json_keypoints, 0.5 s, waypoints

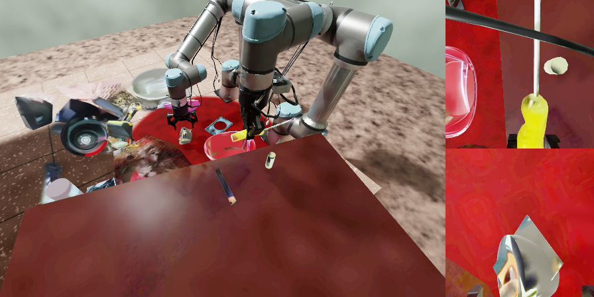R 449 -26 105, 0 0 -100, -91 41 0, 87. L 400 411 432, -1 0 -100, 33 94 -1, 28. Camera 693 720 874, -34 -53 -78, -84 55 0
{"right": {"points": [449.0, -25.8, 224.7, 498.3, -48.0, 104.9, 400.2, -4.3, 104.5]}, "left": {"points": [400.3, 412.0, 551.8, 407.5, 433.9, 431.7, 391.7, 388.9, 432.0]}}

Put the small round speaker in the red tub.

{"right": {"points": [445.1, -25.8, 168.1, 492.2, -47.8, 48.2, 398.2, -4.5, 48.0]}, "left": {"points": [400.4, 412.0, 552.0, 403.1, 420.9, 431.9, 396.5, 402.1, 432.1]}}
